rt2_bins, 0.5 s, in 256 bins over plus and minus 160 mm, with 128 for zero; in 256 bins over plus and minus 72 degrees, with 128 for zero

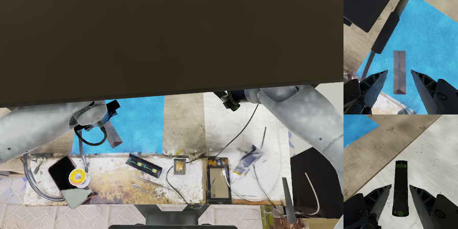R 497 -193 31, 36 33 -87, 67 -74 0, 39. L 381 230 58, 16 11 -98, 56 -83 0, 54. Camera 93 2 837, 38 0 -93, 0 -100 0

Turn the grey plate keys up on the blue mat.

0 128 128 127 128 128 128 131 128 128 110 128 128 128 86
